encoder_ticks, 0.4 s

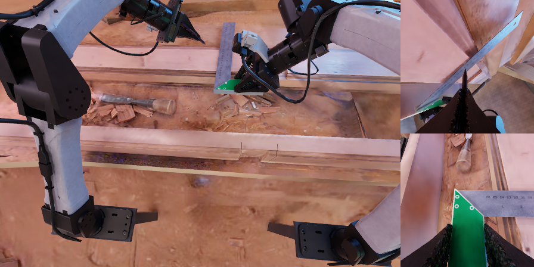R joints 21 115 95 -57 -43 -56, 355 -46 141, -9 69 -71, 98 -6 -19, 40. L joints -13 134 126 -60 47 -78, 486 76 161, 8 -77 -64, 80 -33 51, 6. Camera 46 12 569, 36 7 -93, 8 -100 -4
2292,3356,3132,1396,1559,1408,40,1905,3577,3481,1370,2583,1161,6

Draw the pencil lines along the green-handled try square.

2292,3350,3139,1420,1539,1397,0,1904,3582,3505,1360,2567,1169,0
